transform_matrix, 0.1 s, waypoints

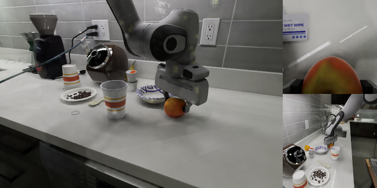R 547 -253 41, 0 0 -100, -50 -86 0, 72. Camera 52 -349 296, 83 38 -41, 42 -91 0
matrix: 0.864 -0.504 -0.003 0.547 -0.504 -0.864 -0.004 -0.253 0.000 0.005 -1.000 0.041; gripper: 0.072

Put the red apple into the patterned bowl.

matrix: 0.871 -0.492 -0.004 0.548 -0.492 -0.871 -0.002 -0.253 -0.002 0.004 -1.000 0.061; gripper: 0.068
